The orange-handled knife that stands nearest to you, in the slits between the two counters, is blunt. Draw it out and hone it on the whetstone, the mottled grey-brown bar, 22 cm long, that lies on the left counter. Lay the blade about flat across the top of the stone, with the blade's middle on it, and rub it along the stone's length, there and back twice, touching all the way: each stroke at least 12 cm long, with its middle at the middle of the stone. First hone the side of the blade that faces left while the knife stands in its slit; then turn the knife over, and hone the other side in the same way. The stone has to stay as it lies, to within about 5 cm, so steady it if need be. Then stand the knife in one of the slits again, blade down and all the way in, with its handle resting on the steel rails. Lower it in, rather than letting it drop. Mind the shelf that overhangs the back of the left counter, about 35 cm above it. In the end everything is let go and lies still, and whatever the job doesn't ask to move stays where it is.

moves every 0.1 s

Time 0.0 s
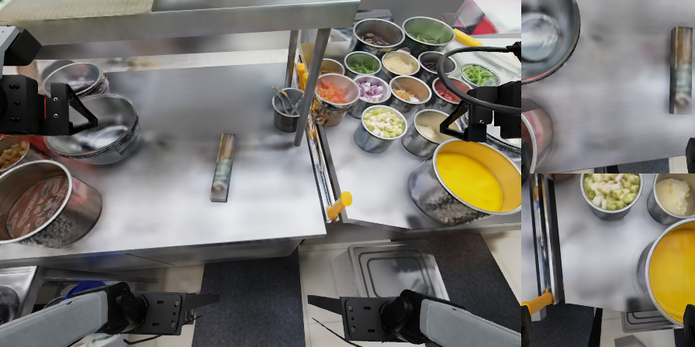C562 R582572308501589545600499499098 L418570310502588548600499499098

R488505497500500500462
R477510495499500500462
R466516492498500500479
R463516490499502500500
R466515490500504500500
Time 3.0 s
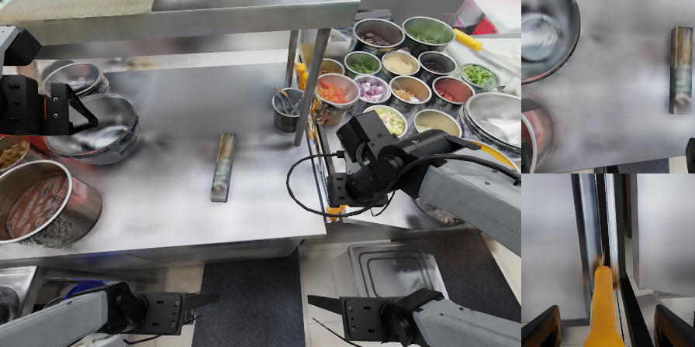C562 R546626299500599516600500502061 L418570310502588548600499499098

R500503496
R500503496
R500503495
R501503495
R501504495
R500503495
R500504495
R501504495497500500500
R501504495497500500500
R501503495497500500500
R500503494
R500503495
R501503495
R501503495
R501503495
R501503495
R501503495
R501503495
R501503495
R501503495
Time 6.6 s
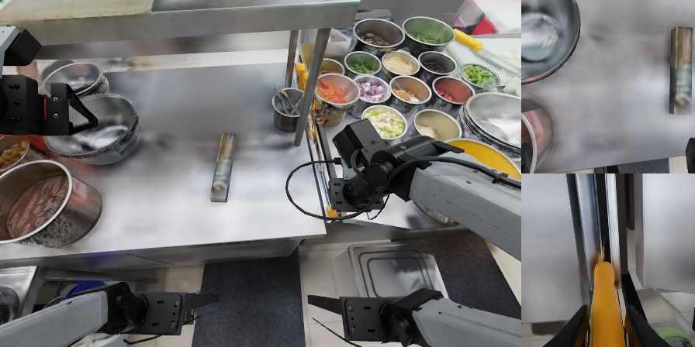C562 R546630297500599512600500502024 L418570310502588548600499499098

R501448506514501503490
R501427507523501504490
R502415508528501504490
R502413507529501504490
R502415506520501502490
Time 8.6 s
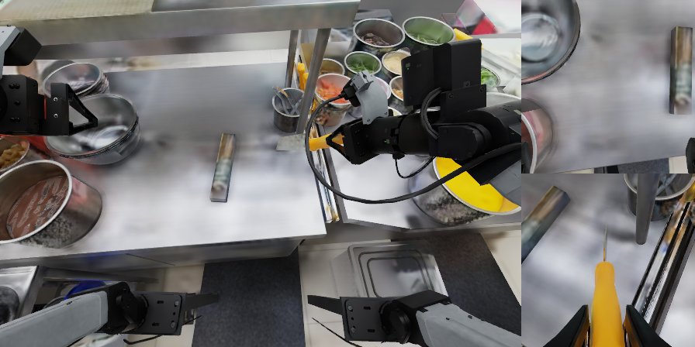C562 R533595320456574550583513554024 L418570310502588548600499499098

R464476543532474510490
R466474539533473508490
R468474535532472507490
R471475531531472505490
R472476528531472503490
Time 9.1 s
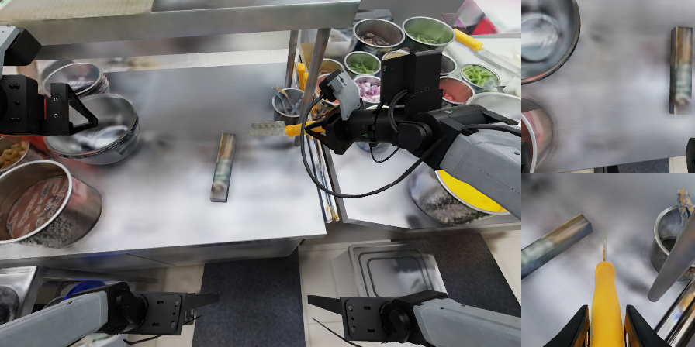C562 R524599330438561549564505577024 L418570310502588548600499499098

R475477525531472502490
R476475524531471501490
R479473523532471501490
R480470523533472502490
R481473520534473503490
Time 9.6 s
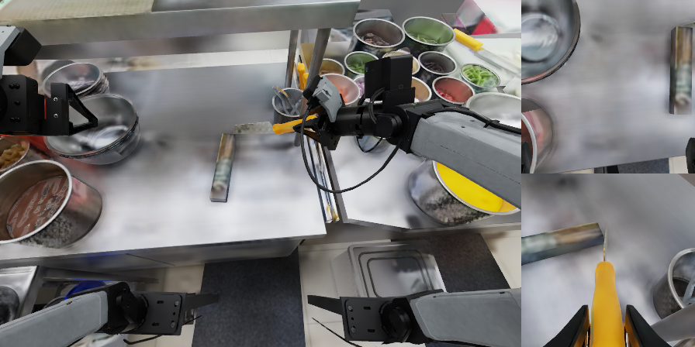C562 R519604336427556540541490590024 L418570310502588548600499499098

R482477518535473504490
R483483515536475506490
R483486513537476507490
R483490509539479509490
R484496503538480510490
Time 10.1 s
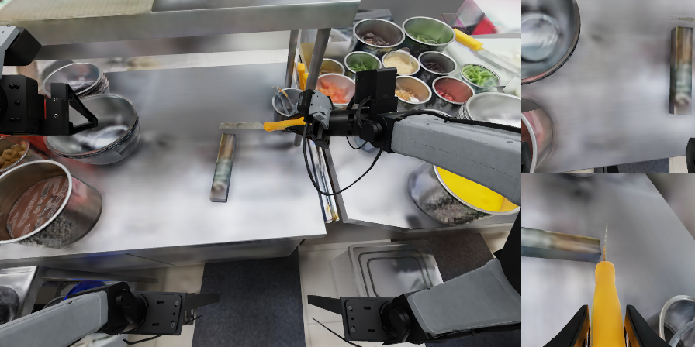C562 R515611340416542534517462591024 L418570310502588548600499499098

R485499499537483511490
R486495500535485511490
R488488500533487511490
R489482502531489510490
R490480502528491509490
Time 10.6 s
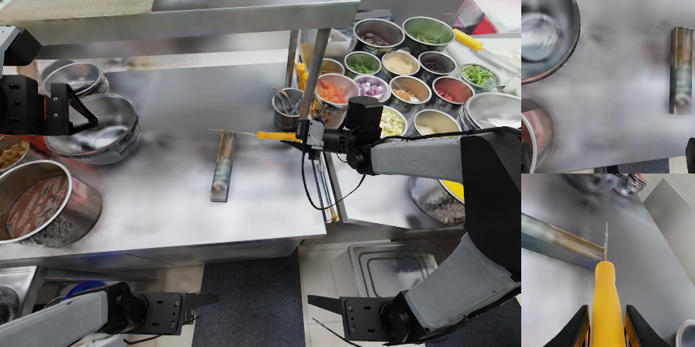C562 R512620339409528532512445583024 L418570310502588548600499499098

R492481502525492508490
R493483501522494507490
R494485500519494506490
R494487499517495506490
R495488500516495506490
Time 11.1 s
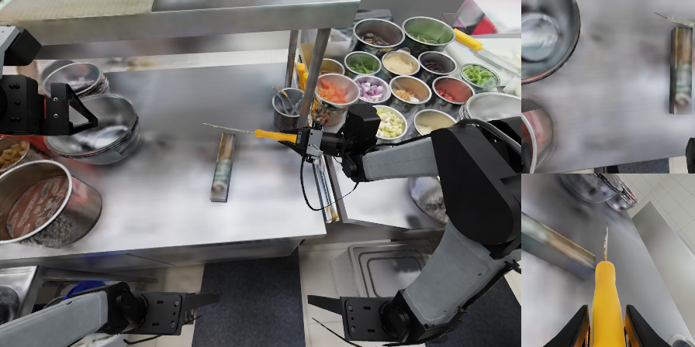C562 R511621340407518532512432572024 L418570310502588548600499499098

R495486499536493498490
R496484499556491490490
R496482499573489483490
R496482499582489479490
R497485499564491485490
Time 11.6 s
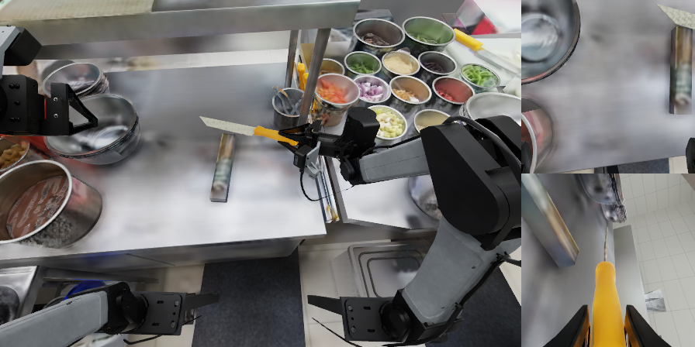C562 R511621340406513532494403523024 L418570310502588548600499499098

R497485499544493491490
R497486499526495496490
R497487499517496499490
R497487499513497500490
R497487500510497501490
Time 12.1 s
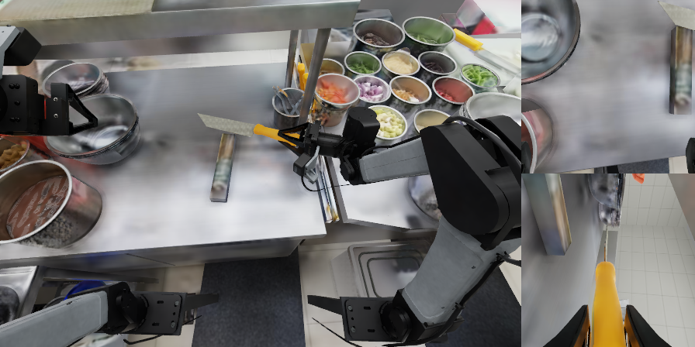C562 R511621340406512532487401500024 L418570310502588548600499499098

R497487499509497501490
R497487500509497501490
R497487500508497501490
R497487500508498502490
R497487500507498502490
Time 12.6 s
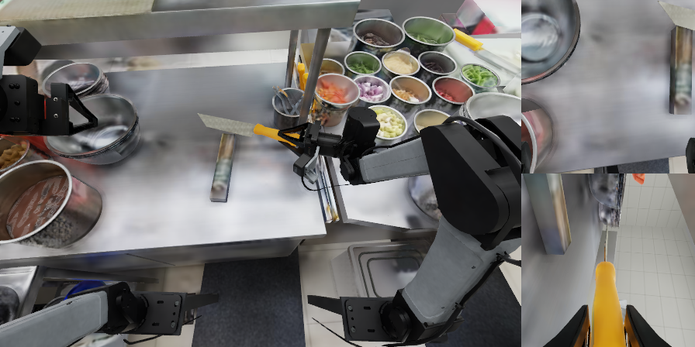C562 R511621340406512532487401499024 L418570310502588548600499499098

R497487500507498502490
R497487500507498502490
R497487499507498502490
R497487499507498502490
R497488500507498502490
R497488500507498502490
R497487500507498502490
R497488500507498502490
R497488500506498502490
R497488500506498502490
R497488499506498502490
R497488499506498502490
R497488500506498502490
R497488499506498502490
R496501499504497501490
R496514498502497501490
